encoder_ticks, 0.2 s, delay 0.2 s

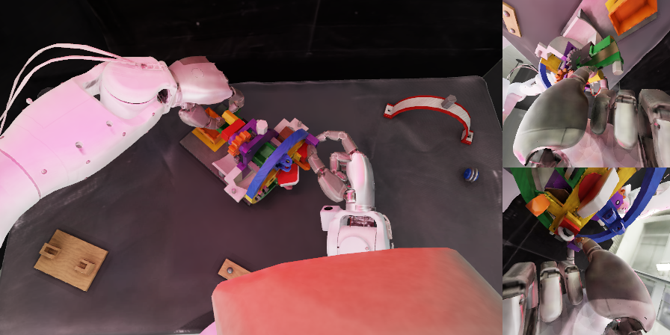R joints 3 -16 62 97 -110 -38 -2, 476 -60 165, 71 70 -9, -71 70 -8, 11, tips -43 -84 195, -41 -102 194, -25 -78 97, -5 -81 91, 14 -87 81. L joints 97 -44 -22 77 -99 -3 25, 531 114 186, 6 -24 -97, 75 -63 20, 16, tips -43 82 193, -44 107 194, -27 76 99, -5 79 94, 13 84 84. Camera 175 75 803, 37 -1 -93, -3 -100 0
2082,1864,2751,3150,796,1620,2023,11,-43,-84,195,-41,-102,194,-25,-78,97,-5,-81,91,14,-87,81,3156,1552,1794,2928,922,2016,2330,16,-43,82,193,-44,107,194,-27,76,99,-5,79,94,13,84,84

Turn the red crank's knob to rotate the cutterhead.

2080,1864,2752,3148,798,1619,2030,24,-45,-80,197,-42,-105,196,-25,-78,96,-5,-81,91,14,-87,81,3156,1551,1793,2924,923,2015,2339,30,-46,77,195,-45,110,195,-26,76,99,-5,79,94,13,84,84
